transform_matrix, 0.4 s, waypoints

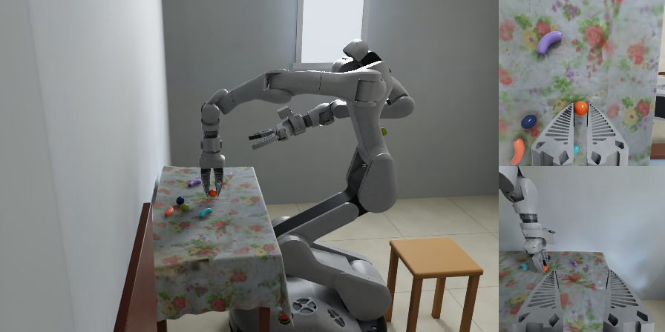R 358 -258 172, 93 0 -36, 1 -100 1, 119. L 542 -50 29, 0 0 -100, -100 0 0, 31. Camera 573 1787 811, -9 -93 -34, -100 10 0
right matrix: 0.355 0.010 0.935 0.358 0.016 -1.000 0.004 -0.258 0.935 0.014 -0.356 0.172; gripper: 0.119
left matrix: 0.003 -1.000 -0.002 0.542 -1.000 -0.003 0.000 -0.050 0.000 0.002 -1.000 0.029; gripper: 0.031

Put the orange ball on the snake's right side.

left matrix: 0.005 -1.000 -0.001 0.541 -1.000 -0.005 -0.001 -0.050 0.001 0.001 -1.000 0.027; gripper: 0.030
